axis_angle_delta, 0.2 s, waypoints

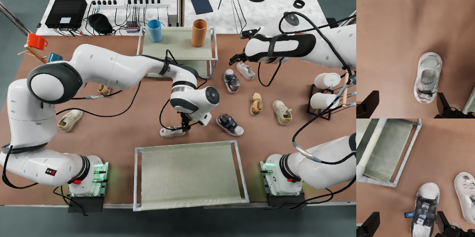R 576 -315 187, 24 23 -94, 36 -92 -14, 89. L 248 19 105, 6 33 -94, -98 -14 -11, 89. Camera -50 18 932, 35 1 -94, -1 -100 -1

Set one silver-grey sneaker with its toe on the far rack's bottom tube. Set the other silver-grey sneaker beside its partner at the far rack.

right position: 1.1 -8.3 -1.6; rotation: -0.74 -0.18 0.64 5.3; gripper: 8.9
left position: -2.8 -1.9 -1.0; rotation: 0.32 0.82 -0.47 8.0
